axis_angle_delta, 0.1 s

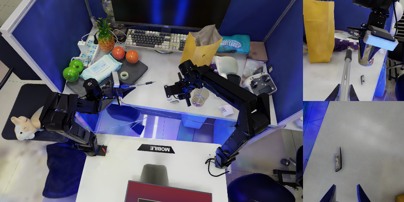R 303 -90 103, 18 26 -95, 90 34 26, 22. L 275 135 178, 33 -94 0, -94 -33 1, 8. Camera -176 14 894, 47 3 -88, 9 -100 1

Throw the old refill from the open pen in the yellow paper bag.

right position: 0.5 1.2 3.4; rotation: 0.79 -0.60 0.13 11.4; gripper: 2.2
left position: 0.0 0.0 0.0; rotation: -0.05 -0.07 1.00 0.1; gripper: 0.0
